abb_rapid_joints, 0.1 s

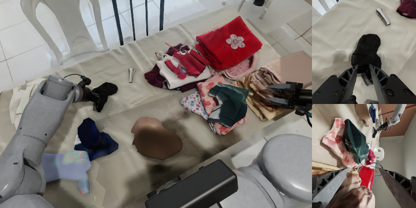R joints -18 27 -33 -75 -67 -48 -68, 180 -523 182, 72 54 -42, 35 25 91, 74. L joints 21 -58 -1 -59 -52 44 -30, 560 130 52, 25 -31 -92, -77 -64 1, 28. Camera 103 31 824, 35 -18 -92, -45 -89 0
T_ROB_R: MoveAbsJ [-18.4,27.5,-32.6,-74.9,-66.5,-47.8,-68.3], vmax, fine, tool0;
T_ROB_R: g_MoveTo 74.1;
T_ROB_L: MoveAbsJ [20.8,-58.4,-1.2,-58.8,-51.5,43.5,-30.1], vmax, fine, tool0;
T_ROB_L: g_MoveTo 28.2;

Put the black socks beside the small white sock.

T_ROB_L: MoveAbsJ [19.9,-58.7,-1.2,-59.0,-51.4,44.0,-30.4], vmax, fine, tool0;
T_ROB_L: g_MoveTo 0.0;
